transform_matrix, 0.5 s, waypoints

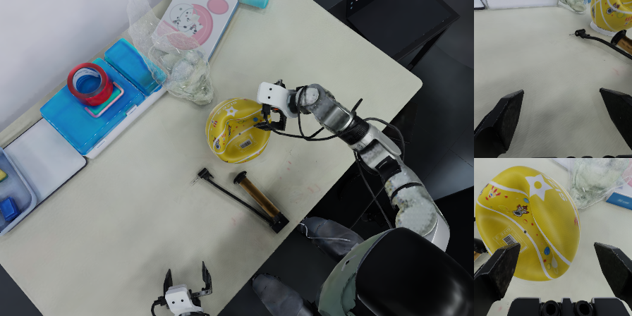R 422 -174 149, 63 33 -70, 57 -81 13, 81. L 286 224 52, 73 -55 -40, -55 -82 14, 81. Camera 189 139 977, 21 -21 -95, -72 -70 -1
right matrix: 0.528 0.570 0.630 0.422 0.480 -0.812 0.332 -0.174 0.700 0.127 -0.702 0.149; gripper: 0.081
left matrix: 0.409 -0.547 0.730 0.286 -0.114 -0.825 -0.554 0.224 0.905 0.143 -0.400 0.052; gripper: 0.081

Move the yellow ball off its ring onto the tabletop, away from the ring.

right matrix: 0.533 0.567 0.627 0.448 0.484 -0.813 0.323 -0.163 0.693 0.131 -0.708 0.118
